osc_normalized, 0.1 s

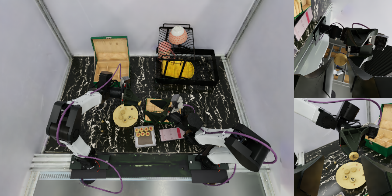R 209 -7 236, 47 83 30, 88 -42 -22, 71. L 264 56 188, -6 -98 -19, 18 -20 96, 25. Camera -163 -6 950, 51 1 -86, 0 -100 -1

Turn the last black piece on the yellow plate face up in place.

[0.010, 0.022, 0.004, 0.006, -0.004, 0.002, -0.72, -0.030, -0.028, 0.038, -0.034, 0.009, -0.005, 0.67]
